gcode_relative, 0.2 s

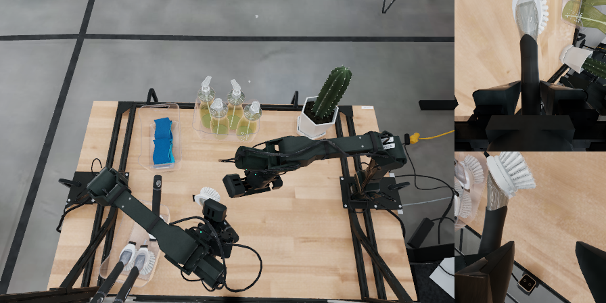R -67 -20 213, -24 43 -87, 31 -81 -49, 48. L -143 39 191, 55 -48 -68, 70 -18 69, 28. Camera -291 27 1039, 40 0 -92, 2 -100 1

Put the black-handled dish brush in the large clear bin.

T1 G91 G1 X2.5 Y-14.2 Z-1.6 A2.3 B-4.5 C8.4 S48.3
T2 G91 G1 X-6.1 Y35.1 Z24.9 A-2.8 B14.6 C11.2 S0.0
